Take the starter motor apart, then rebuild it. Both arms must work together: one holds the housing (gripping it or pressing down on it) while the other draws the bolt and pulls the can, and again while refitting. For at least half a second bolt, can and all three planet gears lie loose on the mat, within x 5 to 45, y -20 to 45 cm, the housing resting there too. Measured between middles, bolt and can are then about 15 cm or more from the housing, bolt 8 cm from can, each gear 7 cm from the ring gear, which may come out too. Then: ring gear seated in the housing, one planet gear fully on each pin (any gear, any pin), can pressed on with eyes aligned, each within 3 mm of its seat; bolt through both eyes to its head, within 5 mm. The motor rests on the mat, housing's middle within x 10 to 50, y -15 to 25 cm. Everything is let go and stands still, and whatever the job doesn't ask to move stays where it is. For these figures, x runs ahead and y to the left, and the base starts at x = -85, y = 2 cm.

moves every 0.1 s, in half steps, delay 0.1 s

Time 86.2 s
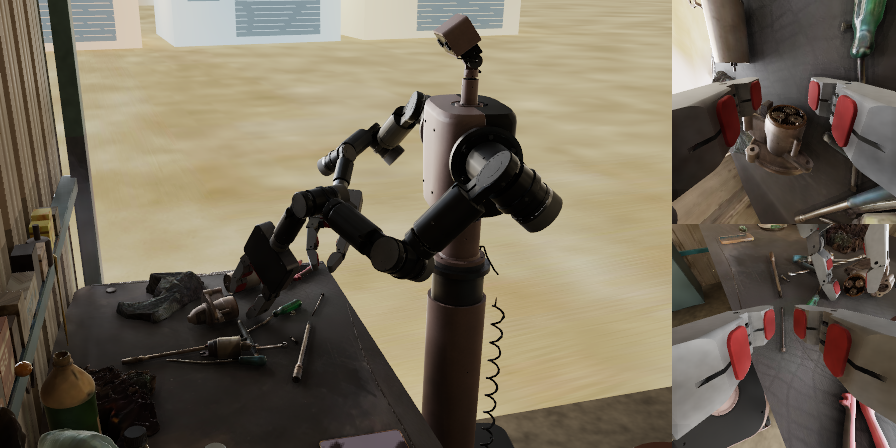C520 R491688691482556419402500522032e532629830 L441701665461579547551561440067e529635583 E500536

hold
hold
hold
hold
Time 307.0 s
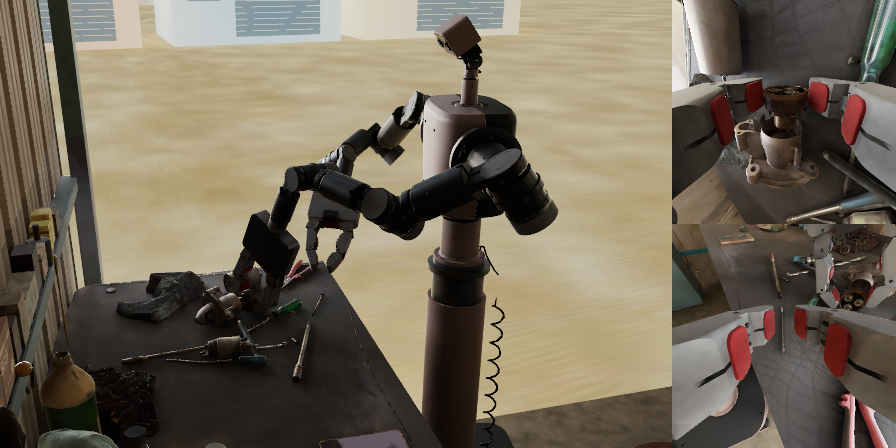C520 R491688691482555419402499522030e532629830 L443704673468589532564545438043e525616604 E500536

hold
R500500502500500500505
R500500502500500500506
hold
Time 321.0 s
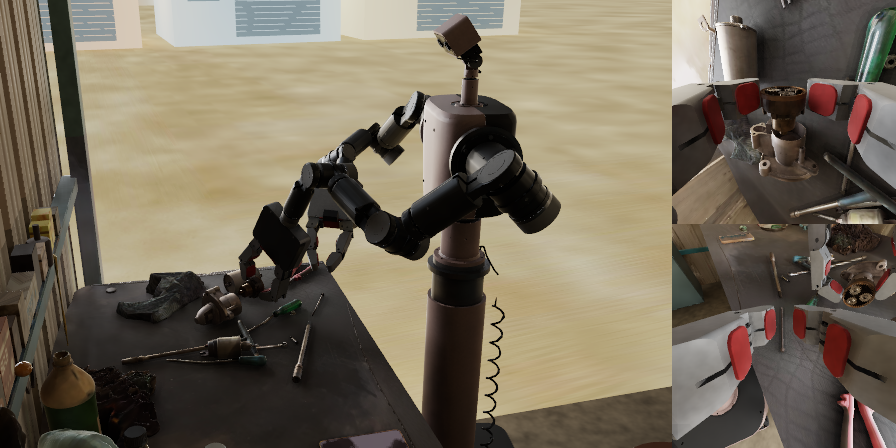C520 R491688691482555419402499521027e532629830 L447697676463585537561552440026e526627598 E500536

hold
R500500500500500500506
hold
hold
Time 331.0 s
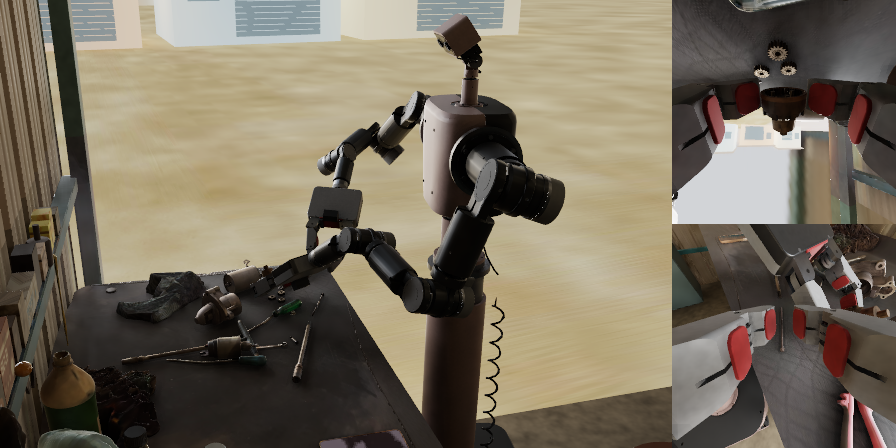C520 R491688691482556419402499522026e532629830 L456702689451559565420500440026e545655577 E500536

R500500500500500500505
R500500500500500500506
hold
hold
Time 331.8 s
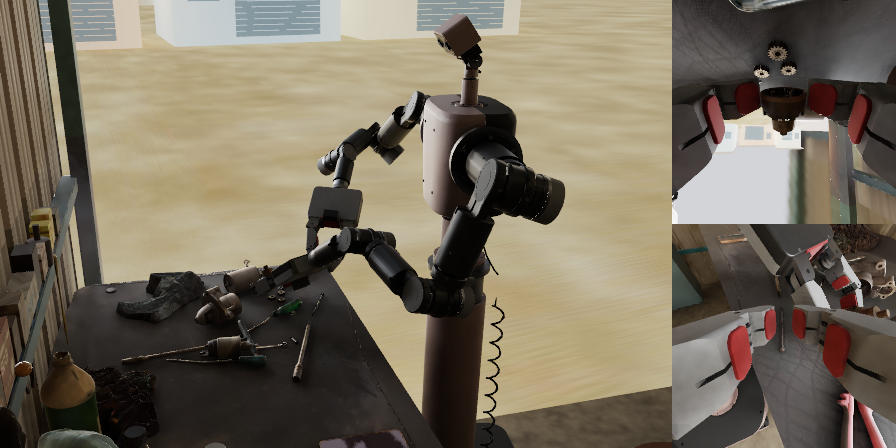C520 R491688691482556419402499522029e532629830 L456702689451559565420500440026e545655577 E500536

R498500500500500500505
hold
hold
hold
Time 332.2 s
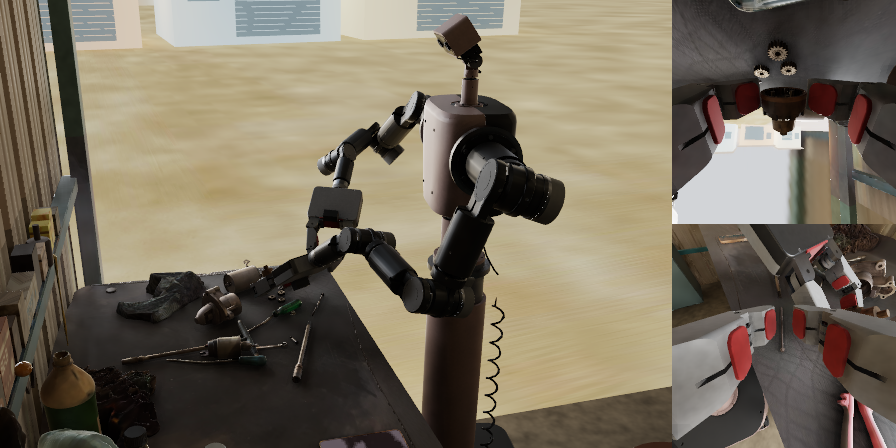C520 R491688691482556419402499522026e532629830 L456702689451559565420500440026e545655577 E500536

R500500500500500500505
R500500500500500500506
hold
hold
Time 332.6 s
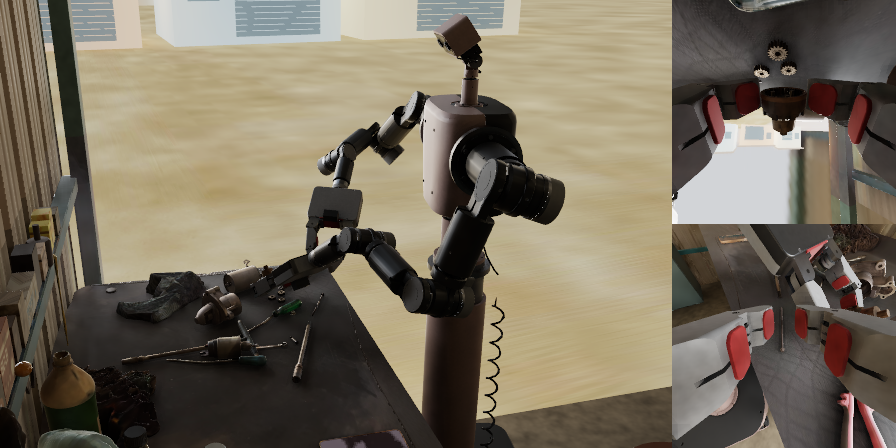C520 R491688691482556419402499522033e532629830 L456702689451559565420500440026e545655577 E500536

hold
hold
hold
R500502500500500500506
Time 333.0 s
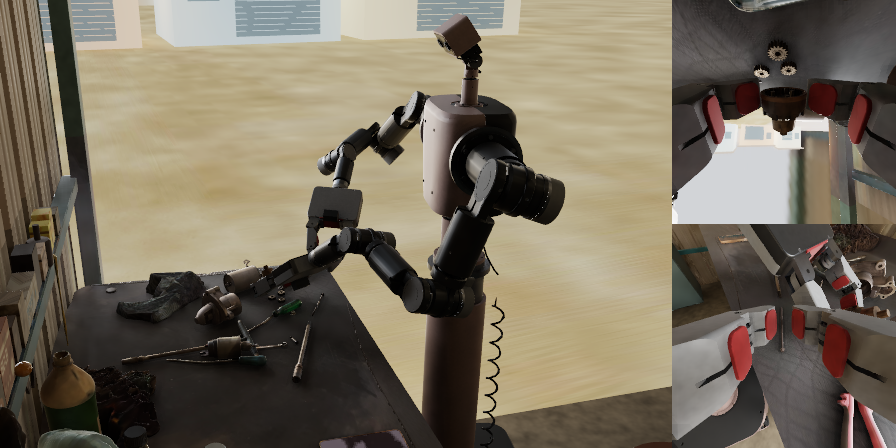C520 R491688691482556419402499522029e532629830 L456702689451559565420500440026e545655577 E500536

hold
hold
hold
hold
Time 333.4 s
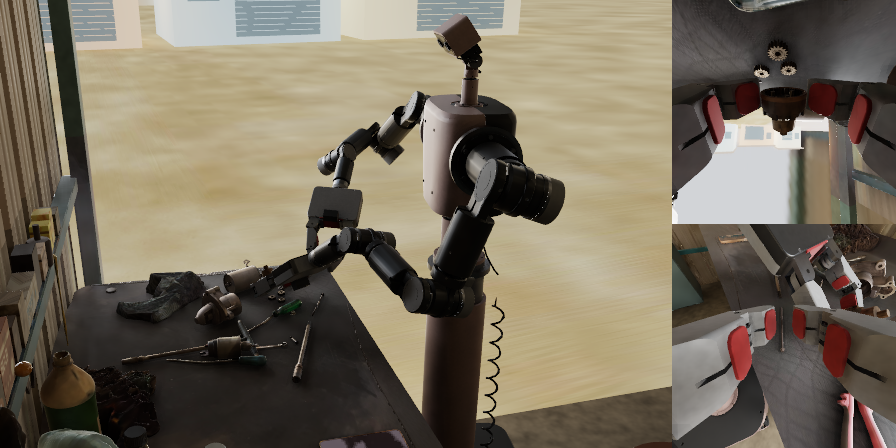C520 R491688691482556419402499522026e532629830 L456702689451559565420500440026e545655577 E500536

R500500500500500500505
R500500500500500500506
hold
hold
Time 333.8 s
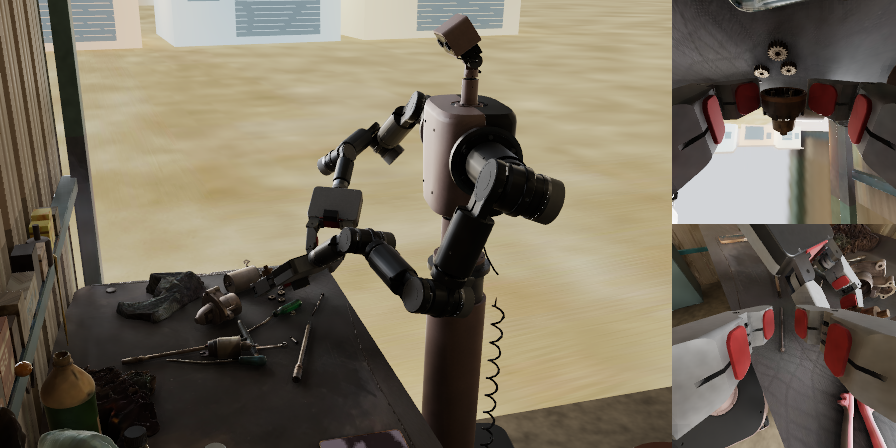C520 R491688691482556419402499522033e532629830 L456702689451559565420500440026e545655577 E500536

hold
hold
hold
R500500500500500500506
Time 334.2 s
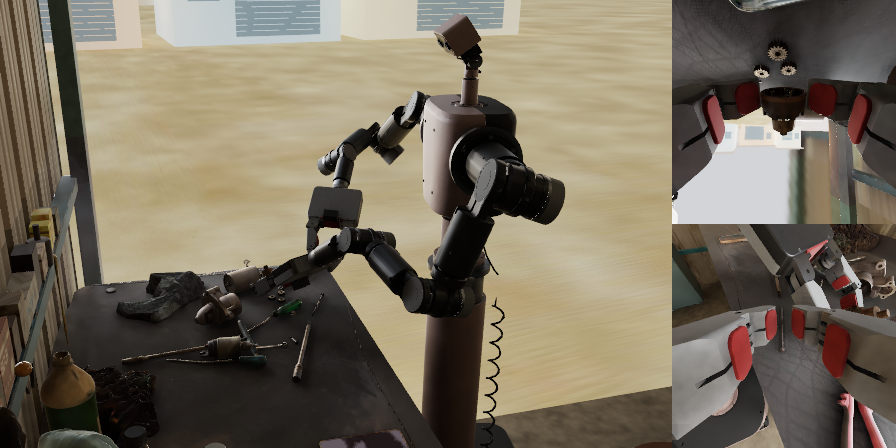C520 R491688691482556419402499522029e532629830 L456702689451559565420500440026e545655577 E500536

hold
hold
hold
hold
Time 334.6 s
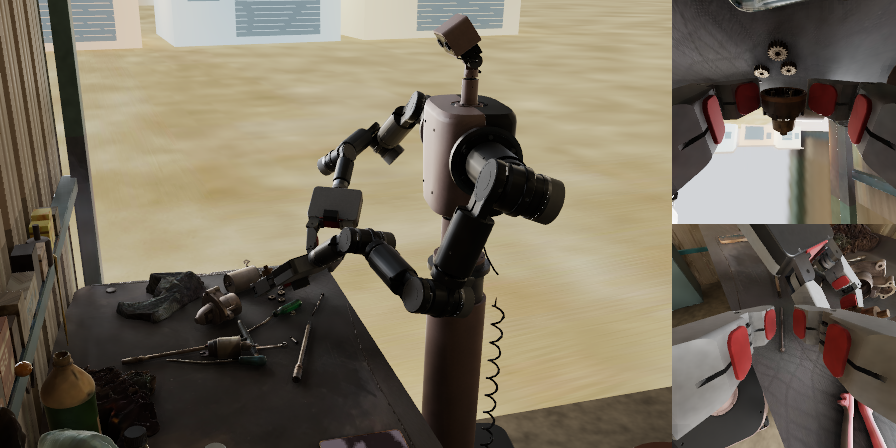C520 R491688691482556419402499522027e532629830 L456702689451559565420500440026e545655577 E500536

hold
R500500500498500500506
R500500500500500500505
hold
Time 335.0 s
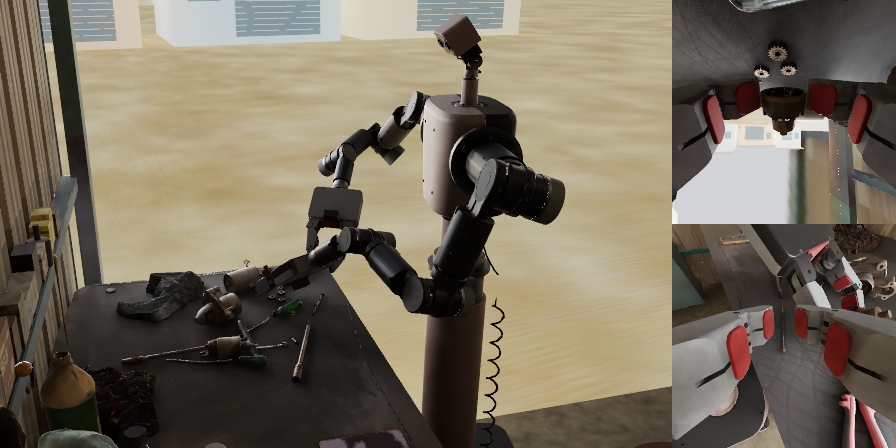C520 R491688691482555419402499522033e532629830 L456702689451559565420500440026e545655577 E500536

hold
hold
hold
R500500498500500500506
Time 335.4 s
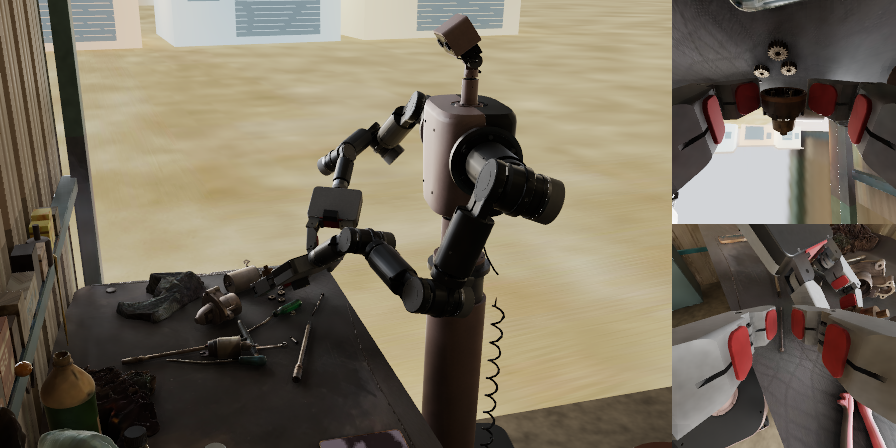C520 R491688691481556419402499522026e532629830 L456702689451559565420500440026e545655577 E500536

R500500500500500500506
hold
hold
L500486500499496490490
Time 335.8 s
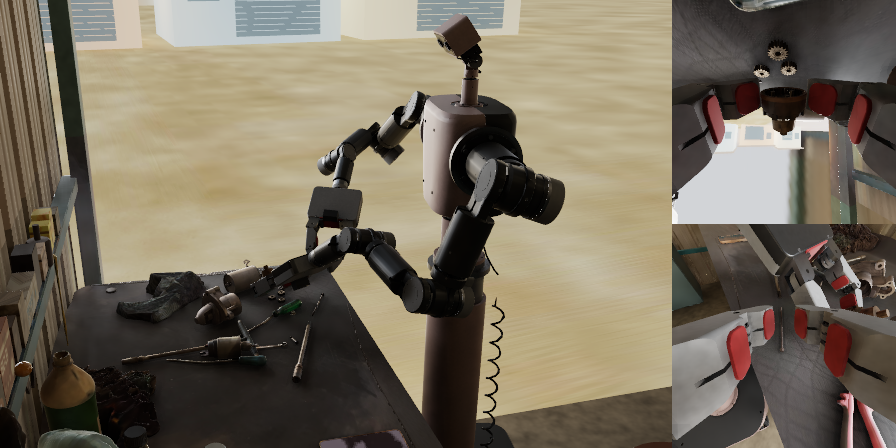C520 R491688691481556419402499522030e532629830 L456702689451559565420500440026e544654577 E500536

L500472500500490482490
R500500500500500500505e510520497 L502458500504480474490
R500500500500500500506e512524495 L506454495507472464490
L517458487528460460490
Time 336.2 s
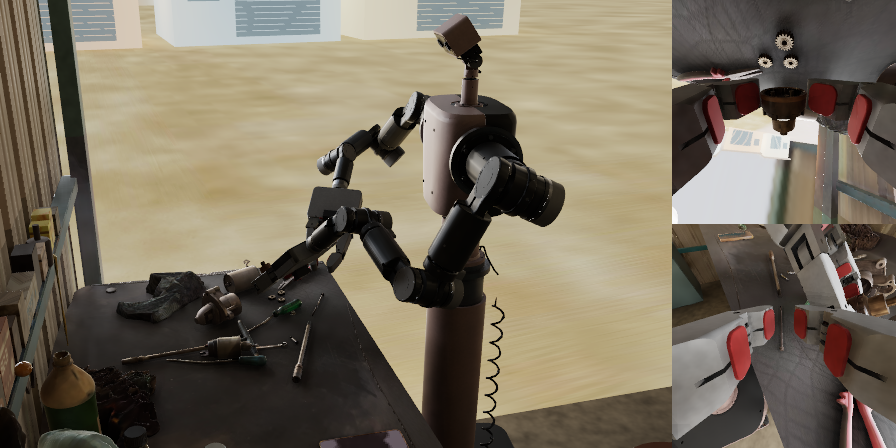C520 R491688691482556419402499521032e533630830 L457697688454566559430514430026e541651582 E500536

L524470478544448458490
L533486471544444455490e581564543
L533486469544444455490e588558557
Re508518497 L536486475546444456490
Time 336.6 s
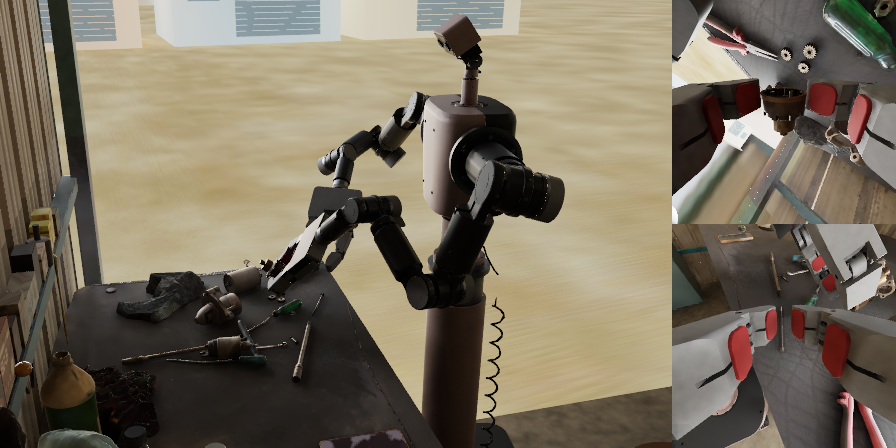C520 R491688691481556419402499522025e534631829 L462690683452564560472554421026e550658589 E500536

R500500500500500500506e508516495 L532490473546442456490
L532494475546442456490
L532494475546444456490e565516540
R488482497486518481500 L532496475556456458490e568520502
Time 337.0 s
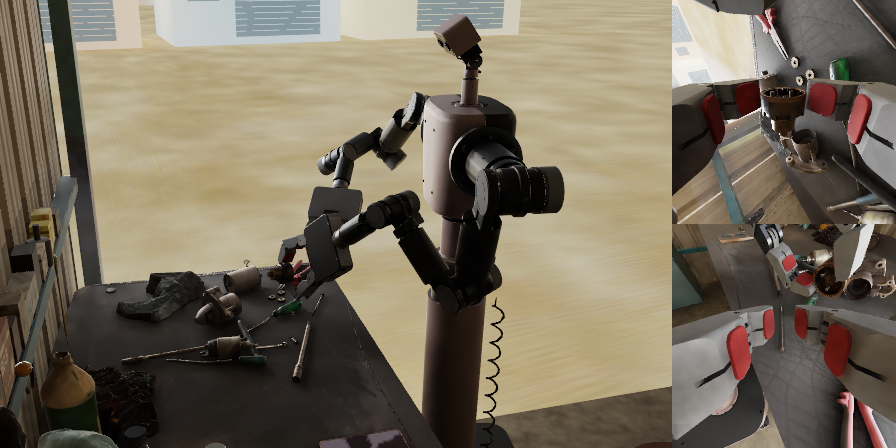C520 R491688691482556419402499522032e535633829 L469688677446560559528579445026e568665600 E500536

R478464494473536462500 L532498473563464463490
R474468496465548443508 L533506467567466462490
R472468494458556430511 L533510467569468464490e606516457
R476486498465550439505 L524510472555474473490e585510449
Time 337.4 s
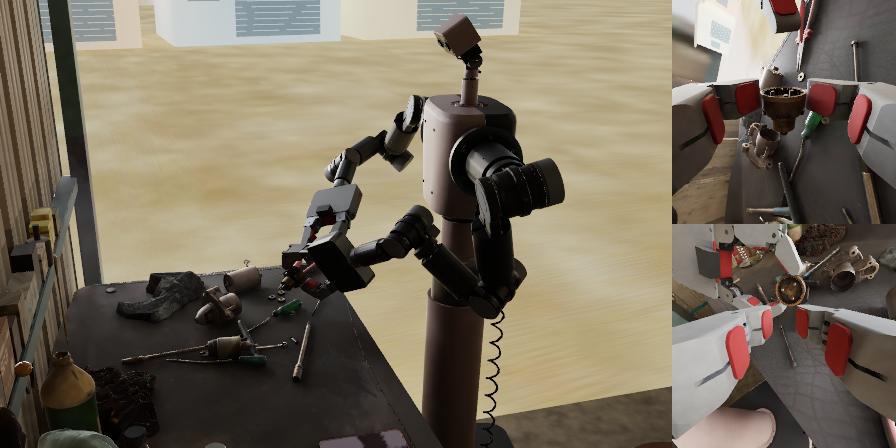C520 R485680690473544414420539545037e540636831 L475686671443544570561580500026e586669600 E500536

R478498498472538449500 L522514480536484479490
R480500496472536451500 L517508483536484481490
R478498498472536451500 L515508483536484483490
R472506498476530456508 L517510483536484481490
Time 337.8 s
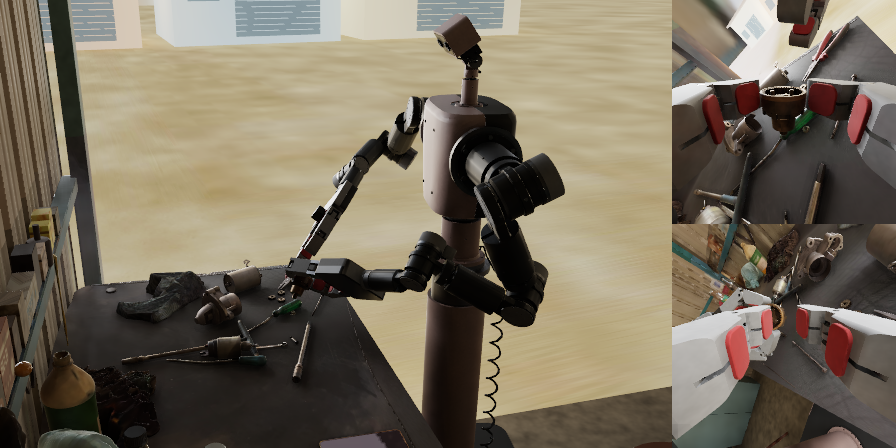C520 R480679689463537415457574551037e542636832 L478686668439531573569565530026e600669593 E500536

R482506497494520477509 L511508491519492490490
R480506496498524478500e586584433 L511506493519492490490e527456466
R466502495491536463500e615632397 L513500487531486485490e537462467
R433520514486550451500e597624380 L515502485534484483490
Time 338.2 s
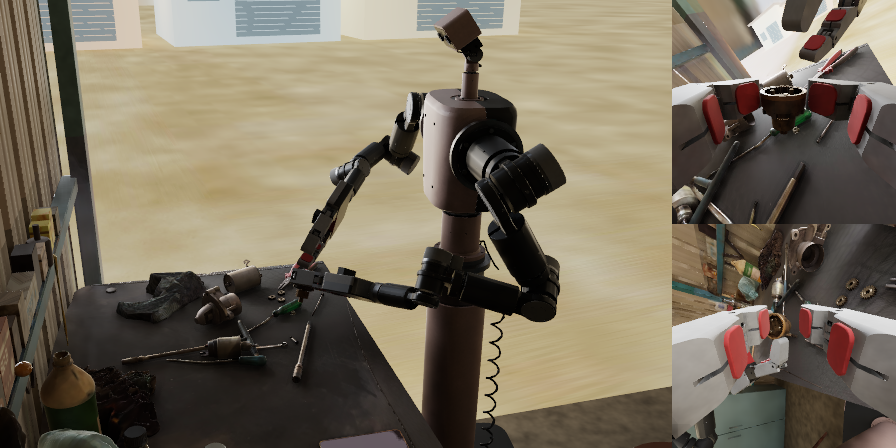C520 R480679686461536416483587546045e544639828 L480686665435521572571550550026e608664589 E500536

R425516504486552451505 L522508482548478474490
R420512491488554451500 L526508476563472469490
R424504496484554449506 L522510480546480476490e522468474
R462500499488530471508e541482373 L511508489519492488490e496458498
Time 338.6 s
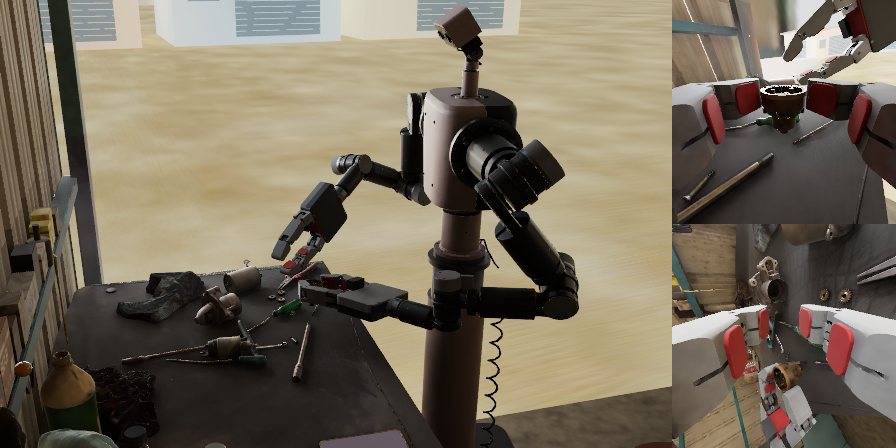C520 R462685687445550434541586531049e557661794 L485688661425507566566510574026e617659584 E500536

R492496501499508494500e576468406 L502500496
R504504504503510494500 L496496498
R479512510487522471500 L500494496510494495490
R479514510489520469500 L501496492510494495490
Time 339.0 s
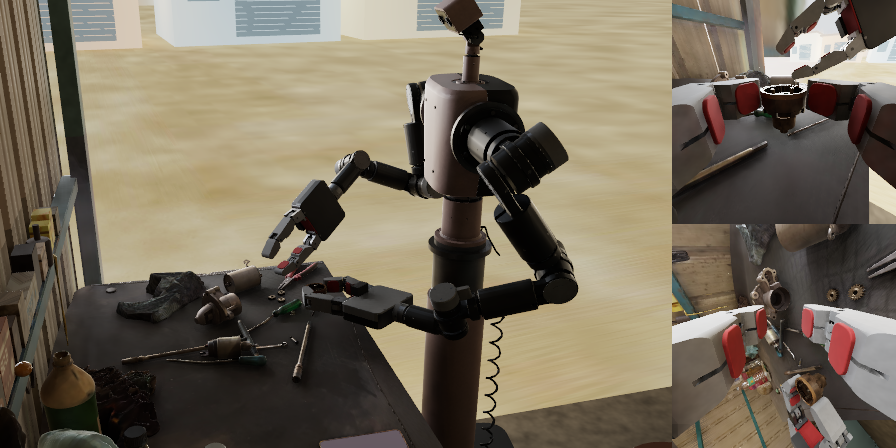C520 R458684686443553437553582522052e564655776 L486689659423507564564503577026e616651586 E500536

R490502505499506492500e472476546 L500500498e487480513
R501508508e493480542 Le487482509
R505510510502502498505 L498494498
R501510508
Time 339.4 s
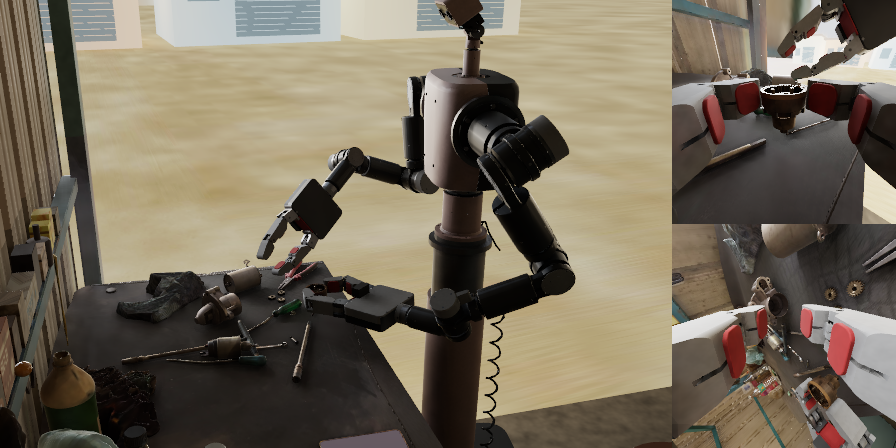C520 R456684687444556438560578516050e559651779 L486689659422506563563500578026e615648588 E500536

R501508508
R502506504
R502504502
hold
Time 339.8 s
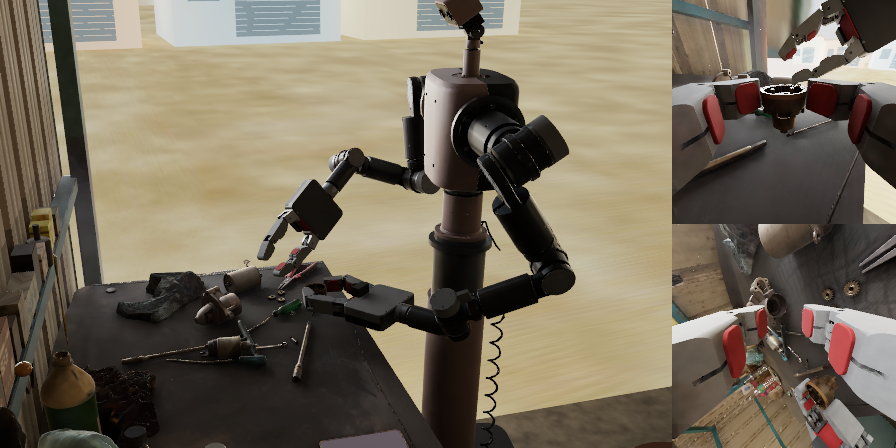C520 R456685687445556438561578516052e560652778 L486689659422506563563500578026e615648588 E500536

hold
hold
R500500500500500500505
hold
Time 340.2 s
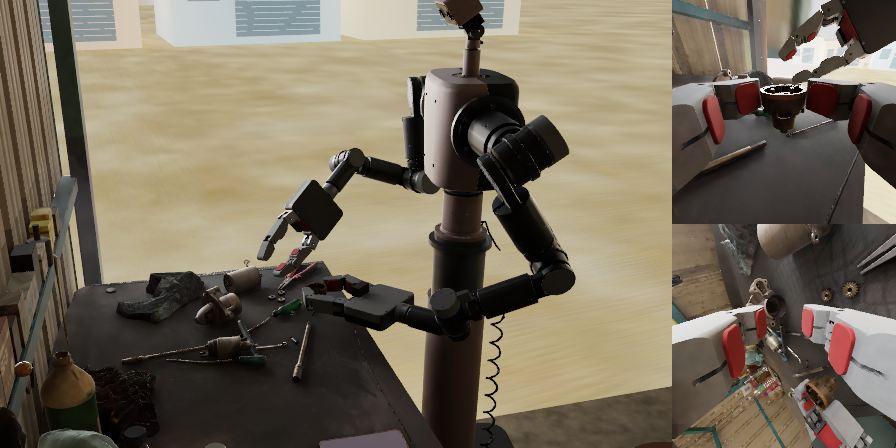C520 R456686687444556439561578516054e560652778 L486689659422506563563500578026e615648588 E500536

hold
hold
hold
hold
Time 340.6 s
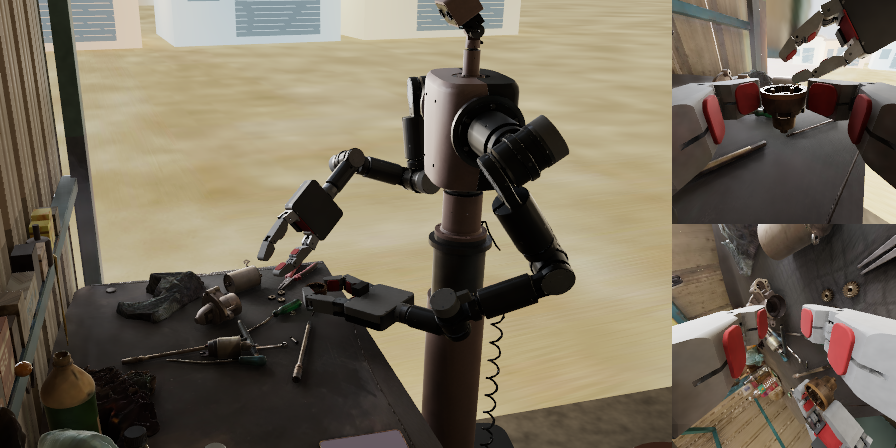C520 R456686687444556439561578516050e560652779 L486689659422506563563500578026e615648588 E500536

hold
R500498500502500500505
hold
hold
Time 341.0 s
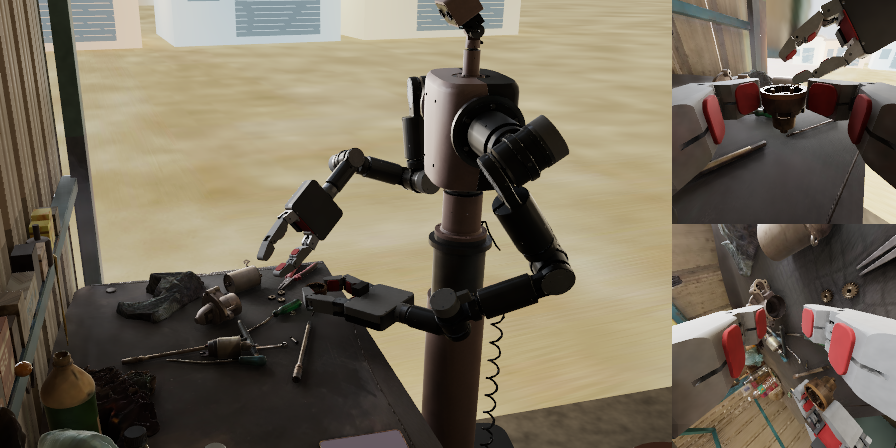C520 R456686688444556439561578516054e560652779 L486689659422506563563500578026e615648588 E500536

hold
hold
hold
hold
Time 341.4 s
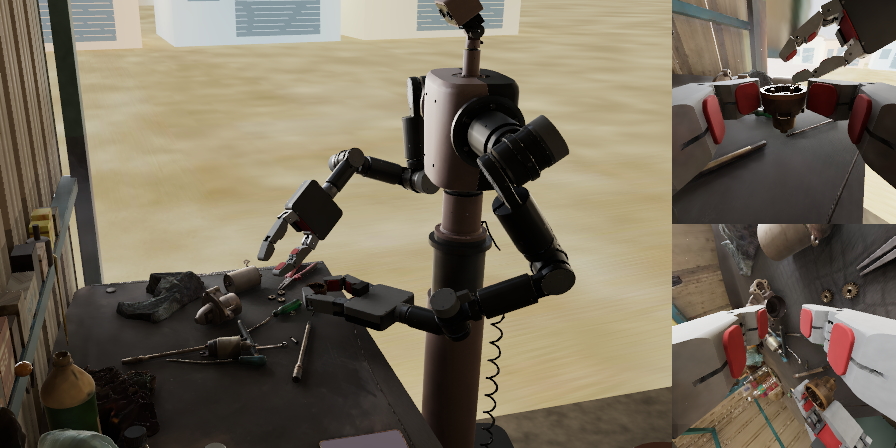C520 R456686688444556439561578516049e560652779 L486689659422506563563500578026e615648588 E500536

R500500500500500500505
R500500500500500500505
hold
hold
